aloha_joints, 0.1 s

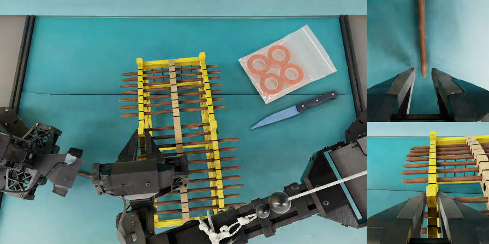R joints 22 49 -37 -69 99 108, -3 84 190, 94 11 -31, 10 -99 -5, 9. L joints -12 -18 69 1 37 4, -33 312 24, 1 -2 -100, -96 28 -1, 16. Camera -135 6 694, 29 1 -96, 0 -100 -1
[-0.210, -0.311, 1.208, 0.015, 0.647, 0.066, 0.27, 0.377, 0.853, -0.654, -1.203, 1.726, 1.877, 0.15]

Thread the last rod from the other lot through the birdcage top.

[-0.209, -0.288, 1.209, 0.015, 0.625, 0.065, 0.28, 0.375, 0.870, -0.648, -1.185, 1.722, 1.872, 0.00]
